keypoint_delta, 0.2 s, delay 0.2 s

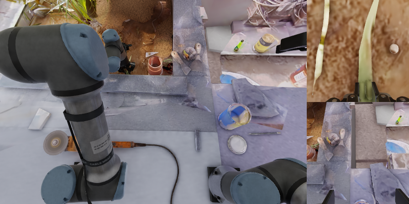R 376 335 285, 0 88 48, 100 2 -3, 88. L -179 847 546, 10 99 -2, 99 -10 6, 21. Camera 767, -1 93 37, 100 1 0

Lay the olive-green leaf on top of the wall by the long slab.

R500500500 L500449500480502499520498501
